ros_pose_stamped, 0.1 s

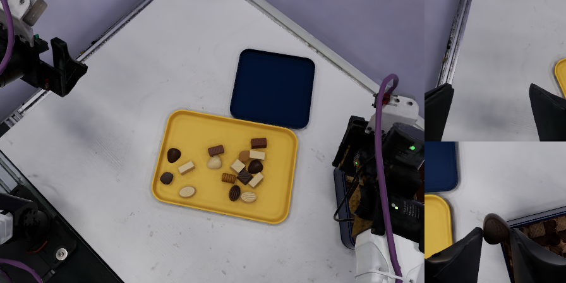R 552 -81 121, 63 34 -70, 47 -88 -1, 31. L 293 421 223, 84 17 -51, 20 -98 0, 86. Camera 247 -6 762, 19 20 -96, 68 -73 -2
right_pose: {position: {x: 0.5524, y: -0.0813, z: 0.1208}, orientation: {x: -0.895, y: -0.220, z: -0.375, w: 0.096}}
right_gripper: {position: 0.0307}
left_pose: {position: {x: 0.2927, y: 0.4209, z: 0.2229}, orientation: {x: -0.865, y: -0.089, z: -0.490, w: 0.049}}
left_gripper: {position: 0.0864}

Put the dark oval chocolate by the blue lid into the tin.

right_pose: {position: {x: 0.5717, y: -0.1240, z: 0.1457}, orientation: {x: -0.886, y: -0.195, z: -0.411, w: 0.091}}
right_gripper: {position: 0.0248}
left_pose: {position: {x: 0.2927, y: 0.4206, z: 0.2227}, orientation: {x: -0.865, y: -0.088, z: -0.491, w: 0.049}}
